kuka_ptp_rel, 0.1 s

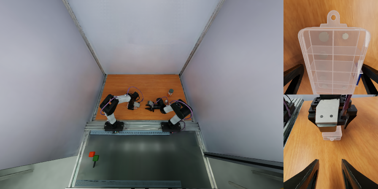R joints 32 92 16 42 -43 -25, 200 -44 60, 15 90 -41, 99 -17 -1, 36. L joints -39 101 55 -41 -2 61, 234 121 16, 6 0 -100, -98 18 -6, 91. Camera -162 6 967, 50 0 -86, 0 -100 0

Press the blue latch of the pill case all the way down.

L: PTP_REL {A1 0.06, A2 -3.11, A3 -1.29, A4 -0.12, A5 0.06, A6 0.04}
L: GRIP(92.4)
